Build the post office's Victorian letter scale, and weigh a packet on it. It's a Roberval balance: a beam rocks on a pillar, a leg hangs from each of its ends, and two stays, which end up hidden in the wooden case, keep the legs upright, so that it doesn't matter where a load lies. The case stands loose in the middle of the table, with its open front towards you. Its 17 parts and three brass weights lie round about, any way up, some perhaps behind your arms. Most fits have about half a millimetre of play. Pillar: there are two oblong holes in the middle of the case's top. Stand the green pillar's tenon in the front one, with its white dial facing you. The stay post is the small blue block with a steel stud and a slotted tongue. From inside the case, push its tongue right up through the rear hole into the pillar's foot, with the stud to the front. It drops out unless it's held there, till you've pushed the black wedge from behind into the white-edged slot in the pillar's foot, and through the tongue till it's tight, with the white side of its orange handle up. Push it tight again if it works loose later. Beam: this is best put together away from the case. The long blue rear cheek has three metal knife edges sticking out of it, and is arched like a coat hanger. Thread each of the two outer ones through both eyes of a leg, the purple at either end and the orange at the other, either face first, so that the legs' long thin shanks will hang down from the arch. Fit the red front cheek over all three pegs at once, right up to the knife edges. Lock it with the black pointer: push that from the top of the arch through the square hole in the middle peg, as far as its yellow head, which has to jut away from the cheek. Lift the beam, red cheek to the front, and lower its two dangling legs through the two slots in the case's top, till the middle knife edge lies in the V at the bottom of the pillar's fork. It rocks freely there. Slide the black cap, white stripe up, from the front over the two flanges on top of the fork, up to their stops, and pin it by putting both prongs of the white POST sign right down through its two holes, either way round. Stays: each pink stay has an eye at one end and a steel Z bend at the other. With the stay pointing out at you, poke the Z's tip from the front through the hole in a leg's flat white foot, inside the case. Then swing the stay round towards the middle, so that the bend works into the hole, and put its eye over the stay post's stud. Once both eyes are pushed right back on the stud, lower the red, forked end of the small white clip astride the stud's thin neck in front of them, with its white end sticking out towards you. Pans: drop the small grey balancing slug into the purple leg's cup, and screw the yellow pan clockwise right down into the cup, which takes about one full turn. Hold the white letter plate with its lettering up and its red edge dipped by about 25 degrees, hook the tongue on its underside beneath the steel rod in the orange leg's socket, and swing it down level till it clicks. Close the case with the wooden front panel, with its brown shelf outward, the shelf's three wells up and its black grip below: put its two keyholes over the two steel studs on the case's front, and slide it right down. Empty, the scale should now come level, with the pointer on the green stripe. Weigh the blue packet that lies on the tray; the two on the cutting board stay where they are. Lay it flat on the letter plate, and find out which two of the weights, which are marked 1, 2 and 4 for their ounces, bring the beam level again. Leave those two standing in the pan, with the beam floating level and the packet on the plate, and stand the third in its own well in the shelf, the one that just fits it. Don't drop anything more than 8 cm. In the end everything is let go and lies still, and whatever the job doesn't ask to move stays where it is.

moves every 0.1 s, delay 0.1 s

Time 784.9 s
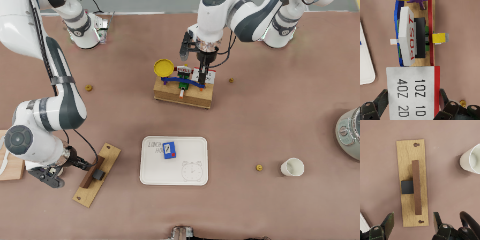C569 R402716291500600500410500544060e383624407 L523706377498599485521515597074e613594452

hold
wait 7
L499500499497498500490
L499500500494496501490
L499500500492496501490
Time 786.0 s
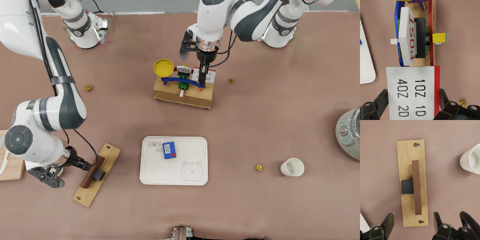C569 R402716291500600500410500544060e383624407 L523706378499599483519516597074e613594453

L499499499490498502490
L499498498491500503490
L499498498493500504490
L500498497495501504490
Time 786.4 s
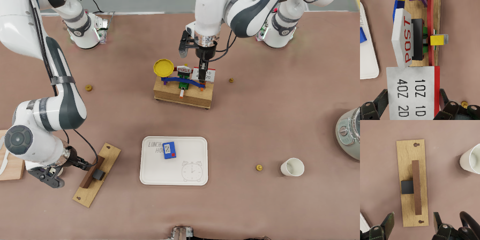C569 R402716291500600500410500544060e383624407 L523707379500597476517524596074e614594454

L499498498497501503490
L499498498498501503490
L499499498498501502490
L499499497498501502490
